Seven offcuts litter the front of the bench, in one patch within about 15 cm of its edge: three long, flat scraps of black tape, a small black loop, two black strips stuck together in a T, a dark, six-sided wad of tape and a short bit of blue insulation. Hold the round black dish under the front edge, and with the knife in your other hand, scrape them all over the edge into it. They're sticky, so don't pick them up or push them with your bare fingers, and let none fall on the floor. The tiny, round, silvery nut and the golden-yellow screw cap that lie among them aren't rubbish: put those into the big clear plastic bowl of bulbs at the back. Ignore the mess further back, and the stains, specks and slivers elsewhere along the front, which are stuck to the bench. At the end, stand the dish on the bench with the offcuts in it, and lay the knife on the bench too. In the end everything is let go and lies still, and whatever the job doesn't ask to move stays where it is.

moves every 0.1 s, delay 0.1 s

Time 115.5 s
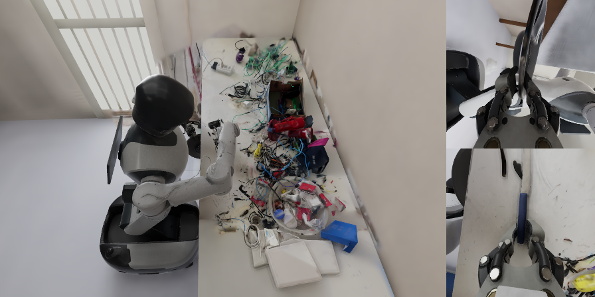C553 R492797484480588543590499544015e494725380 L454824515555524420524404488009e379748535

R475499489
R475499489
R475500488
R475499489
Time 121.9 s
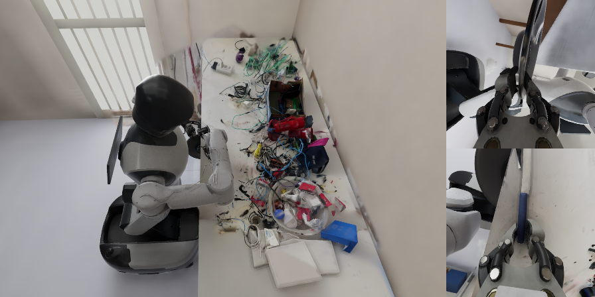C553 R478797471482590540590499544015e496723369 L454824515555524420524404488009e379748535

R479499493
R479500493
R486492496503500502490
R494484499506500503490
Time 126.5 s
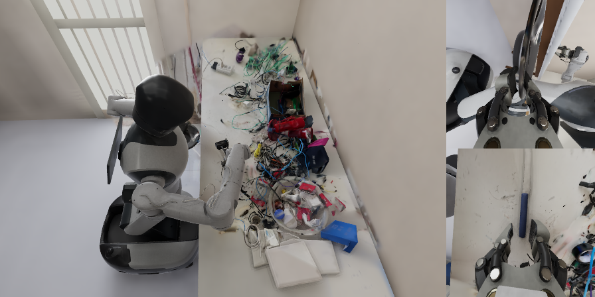C553 R506788443480590540590500544033e494720343 L408818528584537459533407485009e353735502

R507466487 L492473506501495501492e493488477
R509455476 L496453509501494500492e491479469
R511465484 L496451510502494500492
R507486495 L498459507501496501492
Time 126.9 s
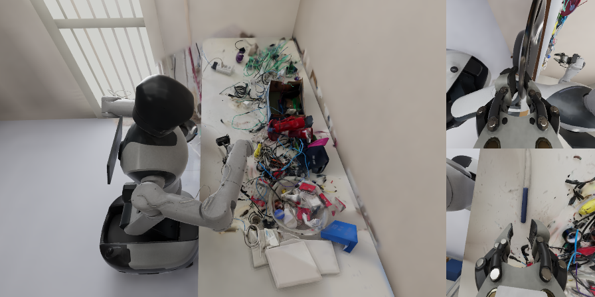C553 R508774437481590540590499545033e492714339 L406803531586537466535407487009e350728493

R501498499 L499463506501497501492e497489477
L498476504e498501479
L504477506501498499492
L510472508500497500492
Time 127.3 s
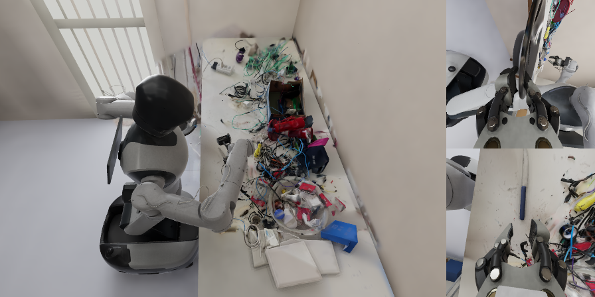C553 R508774437481590540589499545033e491713338 L406792532587538469536407488009e349723486

Re501505500 L510470509501497501492e499496486
Re501505500 L518482510e499509491
R499501501 L528492511501499499492
L534496512
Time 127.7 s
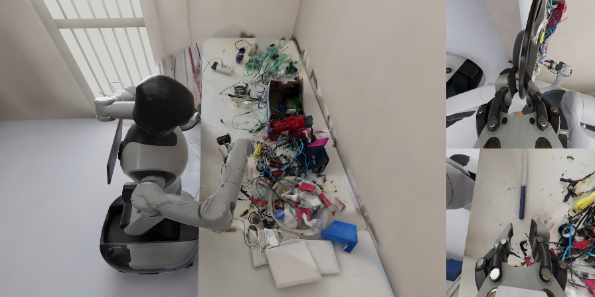C553 R509773437482590540589498545033e492713338 L414784537588538472537408489009e349724485

L533499511e501520510
L533500511500501499492e502525510
L534498512501501497492
L533498512
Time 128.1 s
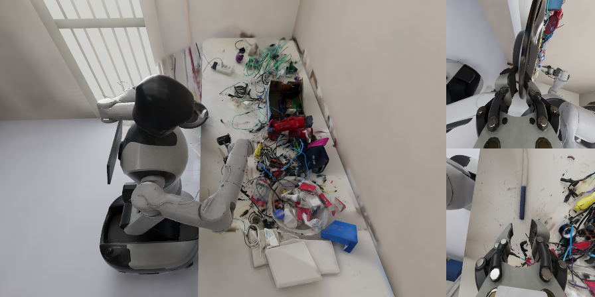C553 R509774437481590540589499545033e492713338 L427784541588537472536407489009e349730490

L533499511
L533499511e505520516
L533499511500500499492e507523515
L534498512
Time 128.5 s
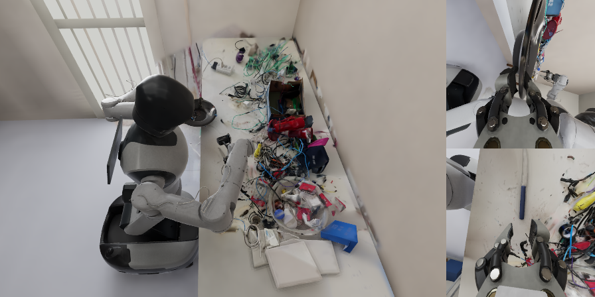C553 R509774437481590540589499545033e492713338 L442784547589537472535407490009e352736498

L533499511
L533499511500501499492
L533499511
L533500512500500499492e513517521
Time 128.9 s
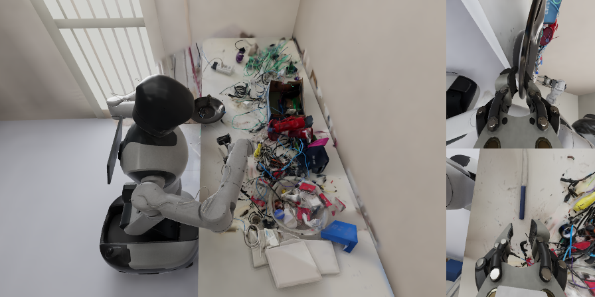C553 R509774437481590540589499545033e492713338 L454783551589536472534407490009e355741506

L533500512e514517521
L533499512500500498492
L529500510
L519500507
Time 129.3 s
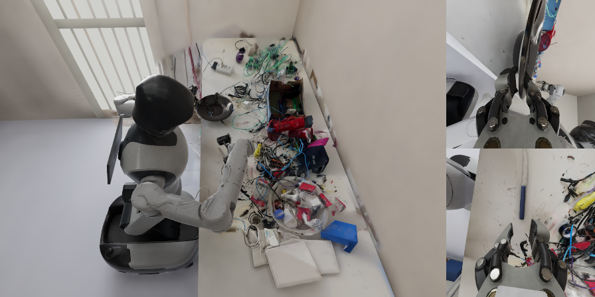C553 R509774437481590540589499545033e492713338 L467784555589535471533406490009e360745514

L515503506
L515505507
L514505506
L511504505
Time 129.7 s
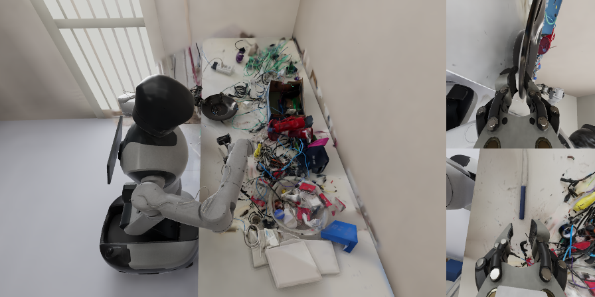C553 R509774437481590540589499545033e492713338 L473785557589535471533406490009e364747519

L507503503
L503504502
L501506502
L500506502
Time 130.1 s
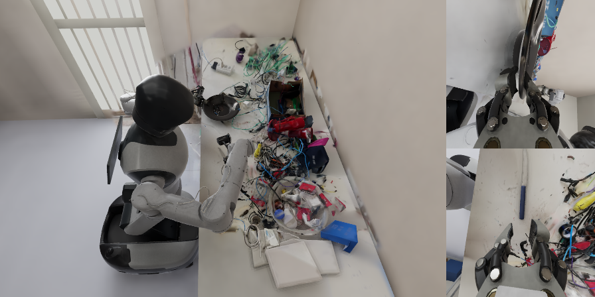C553 R509774437481590540589499545033e492713338 L475787557589535471533406490009e365748521

L500506501
L500506501
L500505502
L500504502
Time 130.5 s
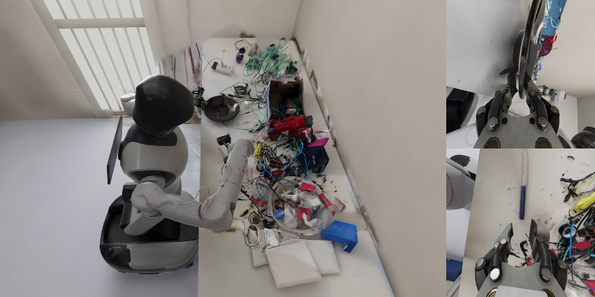C553 R509774437481590540589499545033e492713338 L475789557589534471533406490009e366749521

L500503501
L500503501
L500502501
L499502501
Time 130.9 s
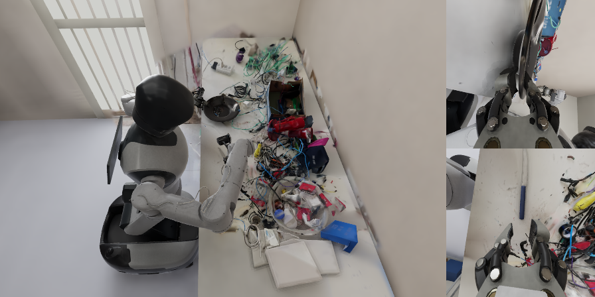C553 R509774437481590540589499545033e492713338 L475789558589534471533406490009e366749521

L499502501
L499502501
L499502501
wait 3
L500500501500500499519
L500500501500500499519
L500500500499500500515
hold
hold
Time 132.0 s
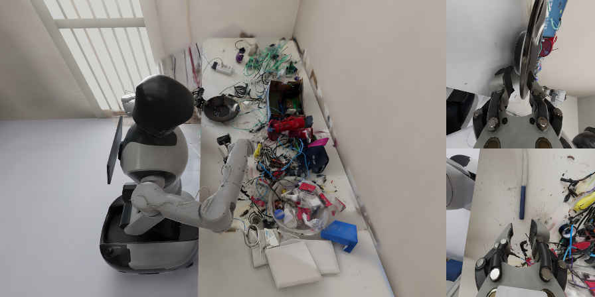C553 R509774437481590540589499545033e492713338 L475790558590534472533406490027e365749520

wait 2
L489495503
L477490507501500501500
L470486512501499503500
L470483512501499503500
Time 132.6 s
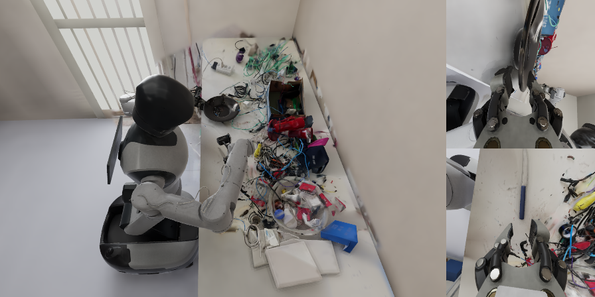C553 R509774437481590540589499545033e492713338 L468786560589535471534406490027e363746519

L479468509
L487454505
L494447502
L495447502
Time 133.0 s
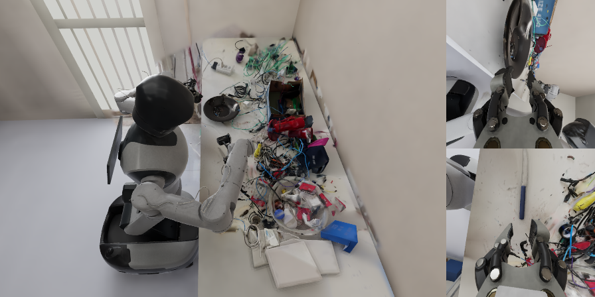C553 R509774437481590540589499545033e492713338 L461770562589537472535407490027e360738517

L495447502
L495447502
L498469501
L498498500501500504500
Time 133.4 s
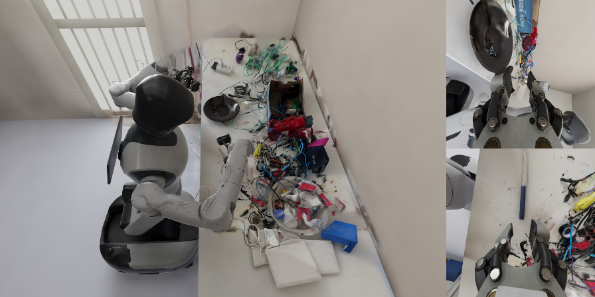C553 R509774437481590540589499545033e492713338 L460750563589536472535407489027e358725517

L500502499
hold
hold
hold
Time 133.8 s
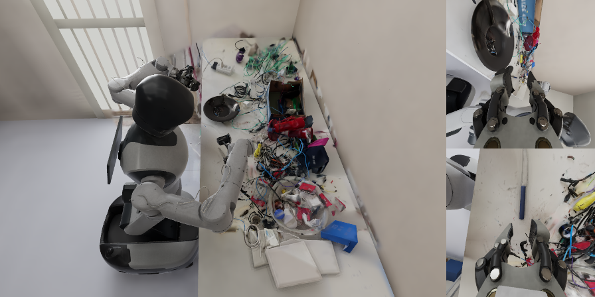C553 R509774437481590540589499545033e492713338 L460751563589536472535407489027e358721517

hold
hold
hold
hold
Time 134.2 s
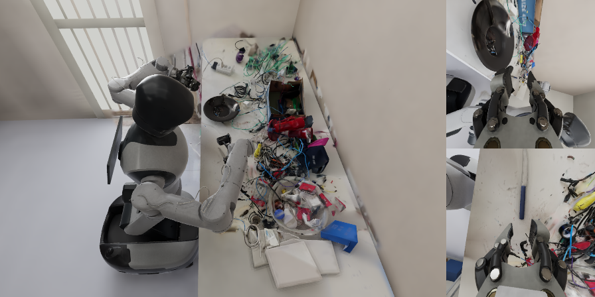C553 R509774437481590540589499545033e492713338 L460751563589536472535407489027e358721517

hold
hold
hold
hold
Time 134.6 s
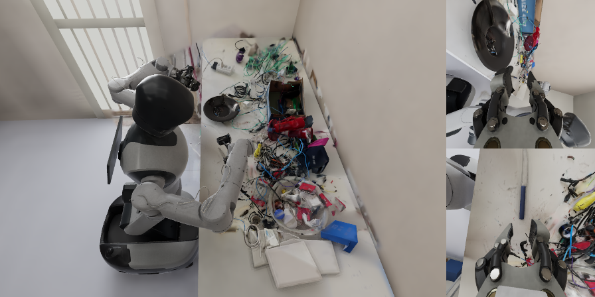C553 R509774437481590540589499545033e492713338 L460751563589537472535407489027e358721517

hold
hold
hold
hold
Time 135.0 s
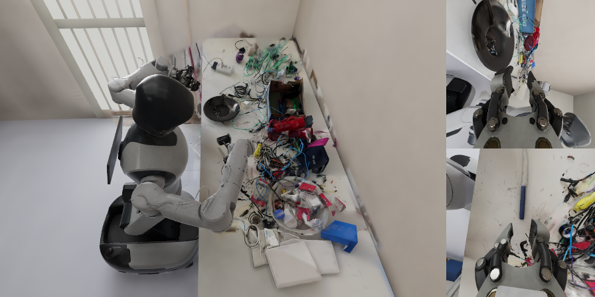C553 R509774437481590540589499545033e492713338 L460751563589537472535407489027e358721517

done
